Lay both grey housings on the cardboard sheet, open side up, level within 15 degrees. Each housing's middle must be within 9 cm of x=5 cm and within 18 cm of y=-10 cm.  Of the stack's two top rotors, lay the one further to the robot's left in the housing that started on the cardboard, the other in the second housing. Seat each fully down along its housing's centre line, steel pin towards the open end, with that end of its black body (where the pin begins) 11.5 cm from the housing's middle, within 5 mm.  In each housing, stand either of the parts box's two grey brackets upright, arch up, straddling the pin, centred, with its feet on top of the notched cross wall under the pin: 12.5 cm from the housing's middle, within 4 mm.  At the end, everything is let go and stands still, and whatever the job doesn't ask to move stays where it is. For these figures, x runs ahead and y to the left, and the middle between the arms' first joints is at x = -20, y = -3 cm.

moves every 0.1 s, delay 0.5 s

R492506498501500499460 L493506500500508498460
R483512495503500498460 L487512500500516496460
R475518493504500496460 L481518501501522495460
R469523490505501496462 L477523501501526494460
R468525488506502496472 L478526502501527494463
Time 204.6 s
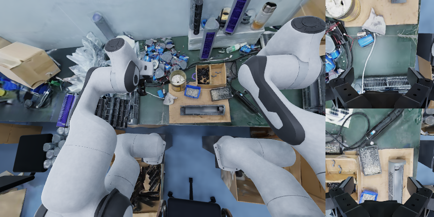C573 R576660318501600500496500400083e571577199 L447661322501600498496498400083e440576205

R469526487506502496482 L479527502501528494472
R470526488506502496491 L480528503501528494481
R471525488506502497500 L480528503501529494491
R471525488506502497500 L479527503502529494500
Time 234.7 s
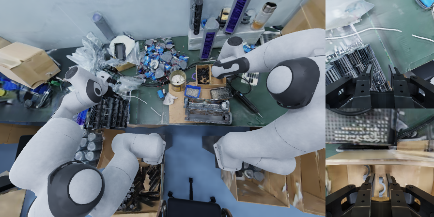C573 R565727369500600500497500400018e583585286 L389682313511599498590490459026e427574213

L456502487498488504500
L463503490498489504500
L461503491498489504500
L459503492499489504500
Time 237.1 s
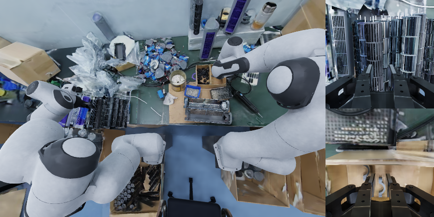C573 R566727369500600500497500400018e582585285 L344678300499600500600501496026e427571226

hold
hold
hold
hold
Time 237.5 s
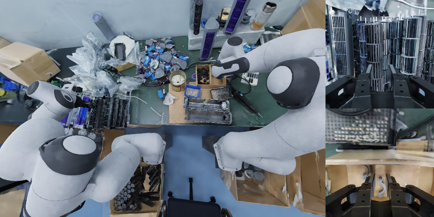C573 R565727369500600500497500400018e582585285 L344679300500600500600500497026e427570227

R500502500 L496513499501499500536
R500504500 L491526498501498500536
R500505500 L490530497500498499533
R500507500 L493534497499499499525
R500508500 L495532500498500500516
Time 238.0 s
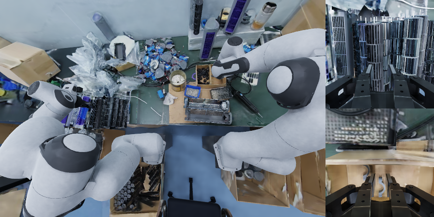C573 R565727369500600500497500400018e582585285 L344680300500600500600501497027e426570228

R500509500 L498530502498500501507
R500509501 L499522503
R500509501 L500519503
R500509502 L501516503
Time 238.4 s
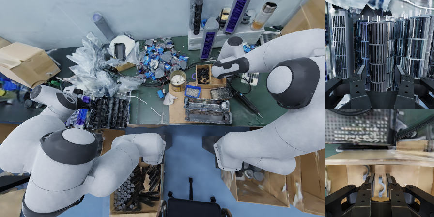C573 R565727369500600500497500400018e583585286 L341686299501600503600499499055e425570232

R501509502 L502515502
R501509503 L502514502
R501509503 L503514502
R501508503 L503513502
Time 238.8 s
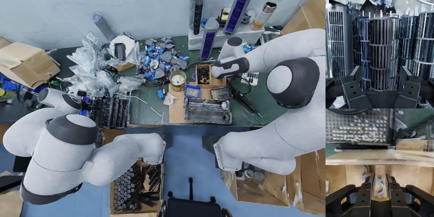C573 R565727368500600500497500400018e583585286 L340694299500600502600500499062e424570241

R501508504 L503513502
R501508504 L503511502
R501508504 L503508502
R501507505 L503506502
